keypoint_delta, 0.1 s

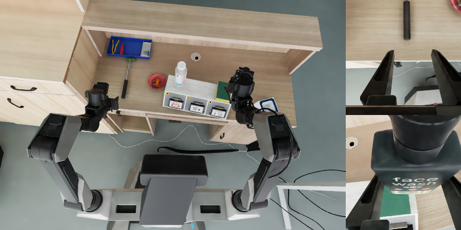R 309 776 437, 26 46 85, 95 1 -30, 62. L -272 839 379, 8 67 74, 99 -1 -10, 45. Camera 1018, 1 94 33, 100 -1 0

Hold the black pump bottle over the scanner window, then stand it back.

R468513506533505487456504514 L500500500505500500496500501
